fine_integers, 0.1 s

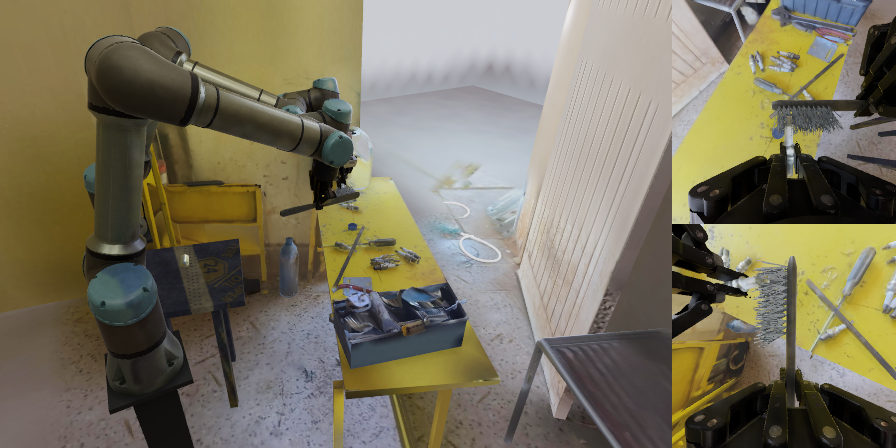R 536 -50 138, -6 25 -97, 0 -97 -25, 13. L 651 20 146, 0 -34 -94, -100 0 0, 11. Camera 66 -1050 728, 40 76 -51, 88 -47 0
53567,-5042,13807,-28845,-119,912,1290,65102,2003,14644,20330,-20288,3596,1114

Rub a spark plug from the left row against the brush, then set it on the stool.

53591,-5069,13811,-28845,-118,911,0,65139,1649,14568,20325,-20286,3581,24
